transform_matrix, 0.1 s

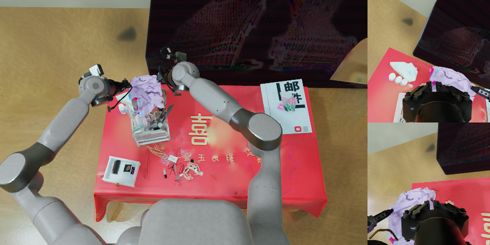R 725 120 362, 41 43 -81, 11 -90 -42, 9. L 695 250 362, 54 -23 -81, 25 -87 42, 9. Camera 63 -20 1426, 39 2 -92, 3 -100 -1
right matrix: 0.907 0.111 0.406 0.725 -0.082 -0.899 0.429 0.120 0.413 -0.423 -0.807 0.362; gripper: 0.009
left matrix: 0.802 0.250 0.542 0.695 0.428 -0.874 -0.230 0.250 0.416 0.417 -0.808 0.362; gripper: 0.009

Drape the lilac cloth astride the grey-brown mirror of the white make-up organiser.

right matrix: 0.907 0.110 0.406 0.725 -0.082 -0.900 0.428 0.120 0.413 -0.422 -0.807 0.362; gripper: 0.000
left matrix: 0.802 0.250 0.542 0.695 0.428 -0.874 -0.230 0.251 0.416 0.417 -0.808 0.362; gripper: 0.000
